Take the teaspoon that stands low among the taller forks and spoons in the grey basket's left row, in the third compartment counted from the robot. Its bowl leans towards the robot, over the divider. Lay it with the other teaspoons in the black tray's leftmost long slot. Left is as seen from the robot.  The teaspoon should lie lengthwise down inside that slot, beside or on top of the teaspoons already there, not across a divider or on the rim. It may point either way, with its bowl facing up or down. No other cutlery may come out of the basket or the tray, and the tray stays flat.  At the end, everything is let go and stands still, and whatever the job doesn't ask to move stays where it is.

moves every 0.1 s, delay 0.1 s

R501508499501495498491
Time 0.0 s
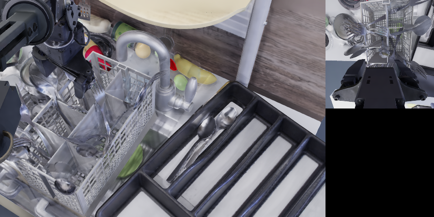C556 R466629346491599510416487553056

R502518497501489497491
R501528497501487497495
R501535495499489497500
R501529494497493497500
R499525496497496499500
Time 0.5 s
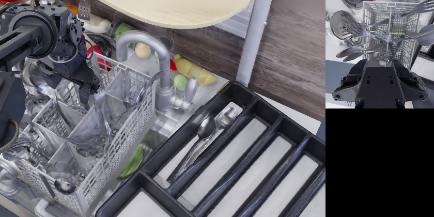C556 R467638346494599512409489541048

R498523499
R498523498
R498520497
R498514497
R499513497
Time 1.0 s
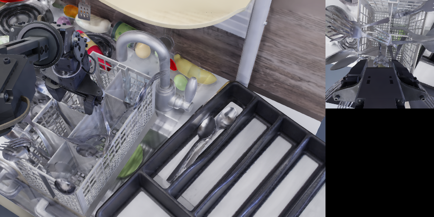C556 R467645347495599512408490539048

R499512498
R499513498
R498513497
R498512497
R498511497
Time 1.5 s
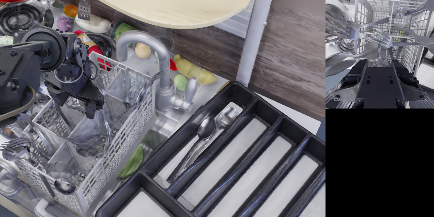C556 R467648348495599512408491538048

R499508497
R498506496
R499505497
R498505497
R498504497
R499504497
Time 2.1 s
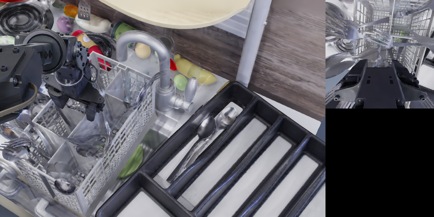C556 R467649348495599512408491538048

R499503498
R499502499
hold
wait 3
R500502499500500500494
R498504498500500500494
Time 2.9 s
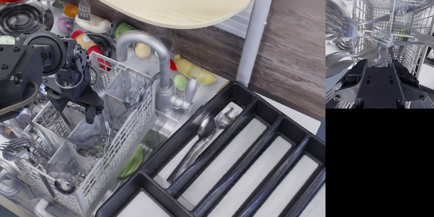C556 R467650347495599511408491538046

R498503498500500500460
R499501499500500500460
R500500500500500500469
R500500501500500500469
R500500500500500500469
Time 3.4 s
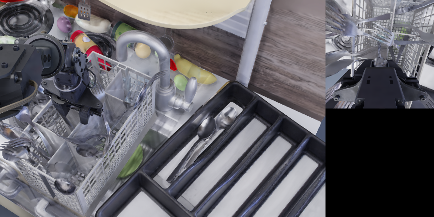C556 R466651346495599511408491537031

R500490500
R500481500
R500470499
R500462497
R501455496
R501454493
R501451493
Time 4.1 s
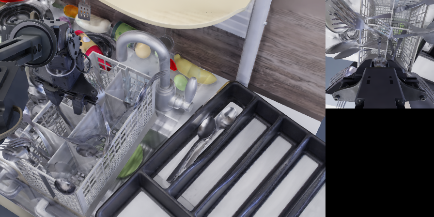C556 R466637343493599508408491537031

R501448493
R502445494
R502443495503501498490
R503452497504501498490
R503461499504500499490
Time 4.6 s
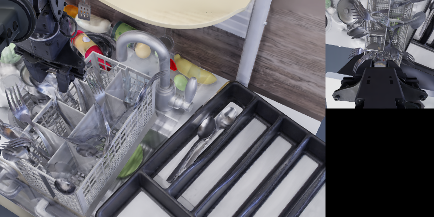C556 R465615339493599507408491537031

R502477499
R503488501
R503493500
R503493500
R503493500
R503493500
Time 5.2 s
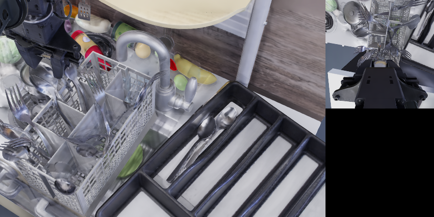C556 R465611339493599508408490537031

R503494501
R502497500
hold
hold
hold
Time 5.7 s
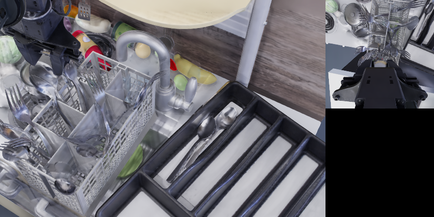C556 R465610339493599509407490537031

hold
R505491496
R510482493500501499490
R522481491502503498490
R532486489503504498490
R537490487502505498490
R538497487502506498490
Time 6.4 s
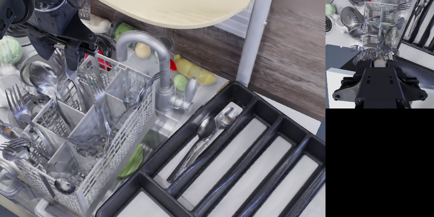C556 R473602335496599511408492539031

R539503488502506497490
R539506487502506497490
R526505492502504498490
R526509496502505498490
R530514499503505497490
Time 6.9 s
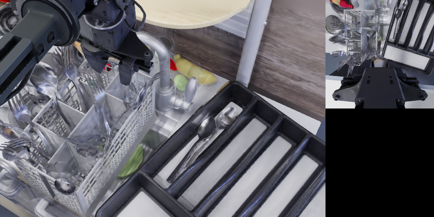C556 R489602330502599516411494545031

R537518497503507496490
R525514497501506498490
R521518503501506498490
R523526510502507497490
R527532511502508496490
